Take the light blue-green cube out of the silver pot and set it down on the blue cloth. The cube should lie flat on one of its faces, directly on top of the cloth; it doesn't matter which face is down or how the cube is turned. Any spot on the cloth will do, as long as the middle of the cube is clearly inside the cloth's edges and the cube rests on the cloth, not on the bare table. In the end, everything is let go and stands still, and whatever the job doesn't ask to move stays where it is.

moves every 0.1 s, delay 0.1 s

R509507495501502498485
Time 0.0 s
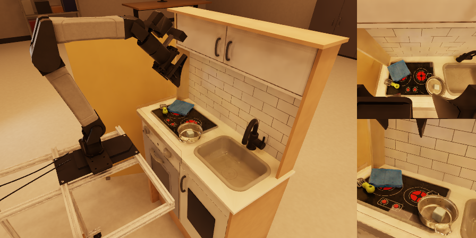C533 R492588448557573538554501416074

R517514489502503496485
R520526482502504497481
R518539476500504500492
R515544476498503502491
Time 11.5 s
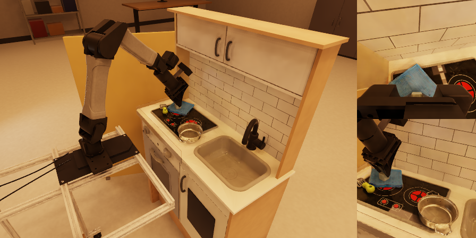C533 R498632482557579524538500408022

hold
hold
R500500499500500500522
R500500499500500500522
R500500499500500500515
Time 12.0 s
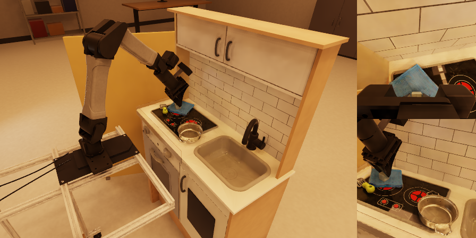C533 R498632482557579524538500408047

hold
hold
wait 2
R495490497500500500508
R490480495500500500508
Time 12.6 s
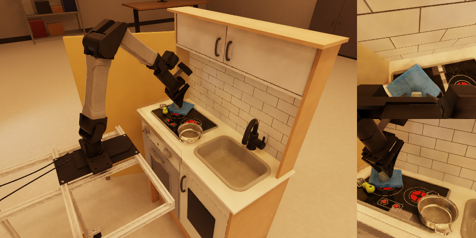C533 R498632482557579524538500408046

R478464488500500500527
R467449481500500500521
R463447477500501500512
R462458473
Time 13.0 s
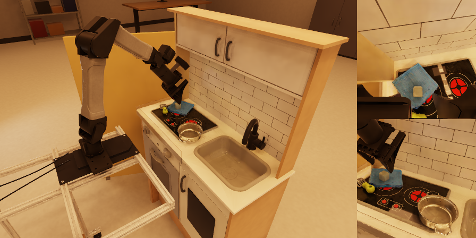C533 R493618482560575528539503408074

R471485473494501504500
R478505475491501506500
R484513478491501506500
R486512481493501505500
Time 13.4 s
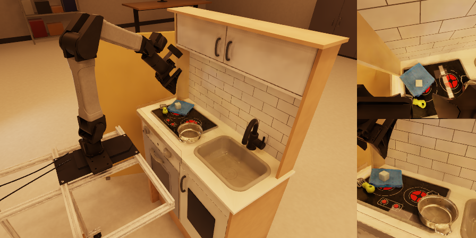C533 R489612480560575528539503408074

R488510484494501504500
R488509485494501504500
R490506487496500503500
R494501492
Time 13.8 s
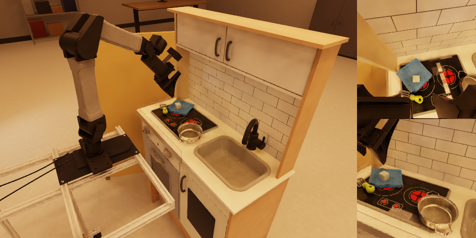C533 R487615476558578524538500407074

R497498496
R500495500
R501496502
R501498502
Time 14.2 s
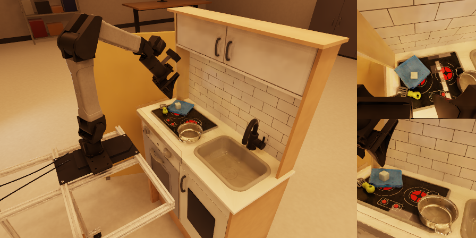C533 R486614475557579523538500407074

R501499502
R501500502
R501500502
R501500502
R501500502
R501500502
R501500502
R501500502
R501500502
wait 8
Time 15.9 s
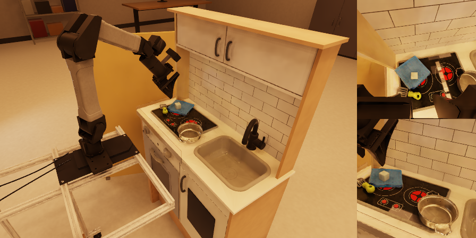C533 R486614475558578524538500407074

hold
hold
hold
hold
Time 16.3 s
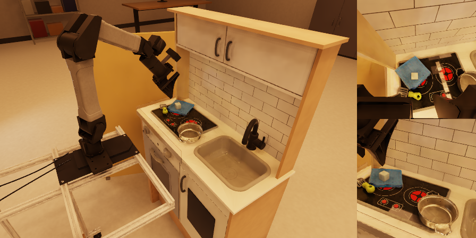C533 R486614476558578524538500407074

done
